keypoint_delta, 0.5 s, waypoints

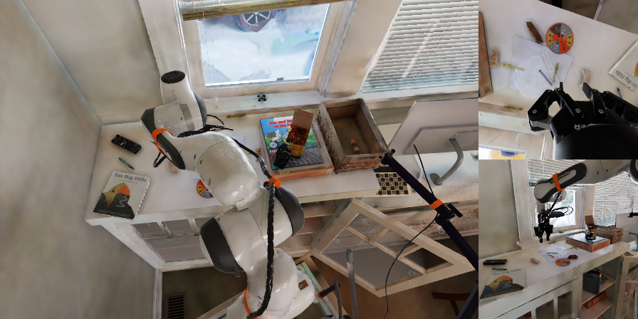R -194 884 615, -3 100 -2, -94 -3 -34, 54. Camera 1013, 0 84 54, 100 0 0

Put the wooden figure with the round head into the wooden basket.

R413561493502497502510502508
